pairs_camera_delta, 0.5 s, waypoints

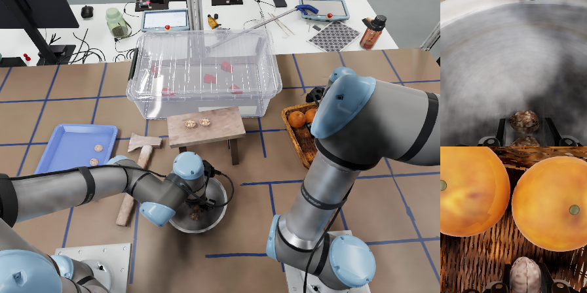R 395 -53 1091, 1 52 85, 94 -31 18, 32. L -81 212 936, 1 52 85, 94 29 -19, 42. Camera 935, -1 -52 -85

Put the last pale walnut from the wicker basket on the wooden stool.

R: position x=-30 y=-39 z=-75 rotation rx=-0.2 ry=-1.3 rz=-2.0 grip=-32 | L: position x=-18 y=-55 z=-67 rotation rx=+0.3 ry=-0.6 rz=-0.8 grip=+18
